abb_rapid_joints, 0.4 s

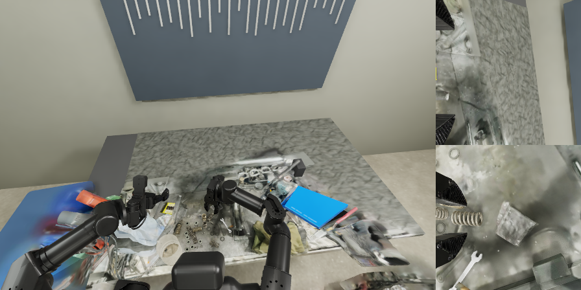R joints -81 -25 83 -78 -173 11 -86, 489 -37 76, -7 8 -99, -43 -90 -4, 37. L joints 16 107 44 -133 143 30 53, 478 228 364, 81 -10 -58, -15 -99 -3, 105. Camera -83 -59 1214, 70 -3 -71, -6 -100 -2
T_ROB_R: MoveAbsJ [-81.0,-24.7,83.5,-78.3,-172.9,11.5,-86.2], vmax, fine, tool0;
T_ROB_R: g_MoveTo 37.3;
T_ROB_L: MoveAbsJ [16.3,107.4,44.1,-132.8,142.8,29.7,53.3], vmax, fine, tool0;
T_ROB_L: g_MoveTo 105.2;

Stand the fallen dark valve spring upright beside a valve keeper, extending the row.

T_ROB_R: MoveAbsJ [-80.8,-21.2,83.3,-70.3,-176.4,12.8,-88.8], vmax, fine, tool0;
T_ROB_R: g_MoveTo 38.4;
